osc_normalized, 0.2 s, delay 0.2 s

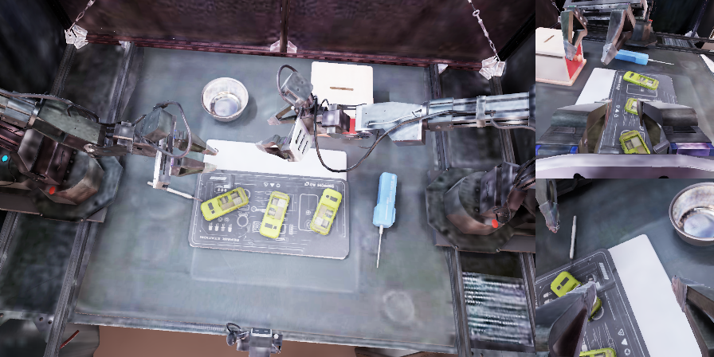R 85 22 168, 15 81 -56, 93 -31 -20, 64. L 13 128 172, 6 -94 -34, -99 -9 8, 26. Camera -293 4 865, 37 1 -93, 7 -100 2

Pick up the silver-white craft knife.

[0.000, 0.000, -0.002, 0.000, 0.000, 0.000, -1.00, -0.038, 0.076, -0.127, 0.327, -0.025, -0.088, 0.19]
